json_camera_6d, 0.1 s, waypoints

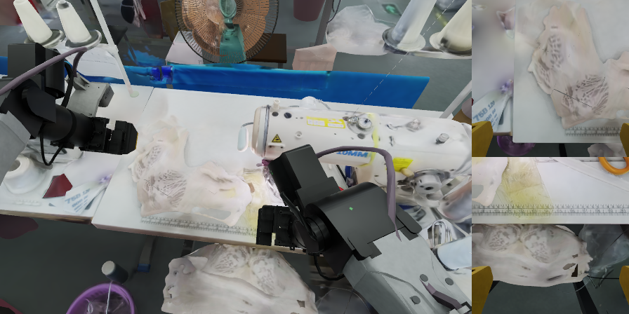R 113 138 496, 5 30 95, 99 8 -7, 93. L -271 -38 560, 8 10 99, 99 10 -9, 93. Camera 670, 0 -59 -80
{"right": {"position": [0.113, 0.138, 0.496], "rotation": [0.101, -0.952, 0.290, 0.994, 0.083, -0.074], "gripper": 0.093}, "left": {"position": [-0.271, -0.038, 0.560], "rotation": [0.107, -0.990, 0.095, 0.991, 0.099, -0.086], "gripper": 0.093}}

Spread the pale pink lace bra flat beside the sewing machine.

{"right": {"position": [0.132, 0.114, 0.470], "rotation": [0.110, -0.977, 0.181, 0.991, 0.095, -0.091], "gripper": 0.094}, "left": {"position": [-0.280, -0.037, 0.542], "rotation": [0.119, -0.990, 0.077, 0.990, 0.113, -0.082], "gripper": 0.094}}
